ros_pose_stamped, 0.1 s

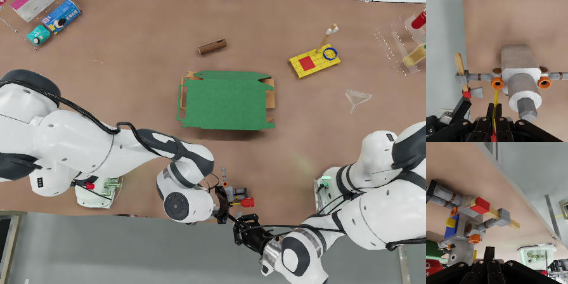R -170 -59 137, 46 67 -59, -82 57 0, 0. L -121 -43 156, 5 -43 -90, 99 13 0, 6. Camera -145 23 1114, 26 0 -96, 5 -100 1
right_pose: {position: {x: -0.1699, y: -0.0590, z: 0.1366}, orientation: {x: -0.414, y: 0.789, z: 0.210, w: 0.403}}
right_gripper: {position: 0.0000}
left_pose: {position: {x: -0.1206, y: -0.0428, z: 0.1559}, orientation: {x: 0.644, y: 0.731, z: -0.149, w: 0.168}}
left_gripper: {position: 0.0056}

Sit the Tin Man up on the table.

right_pose: {position: {x: -0.1700, y: -0.0591, z: 0.1366}, orientation: {x: -0.414, y: 0.789, z: 0.210, w: 0.403}}
left_pose: {position: {x: -0.1196, y: -0.0431, z: 0.1489}, orientation: {x: 0.639, y: 0.736, z: -0.141, w: 0.177}}
left_gripper: {position: 0.0005}
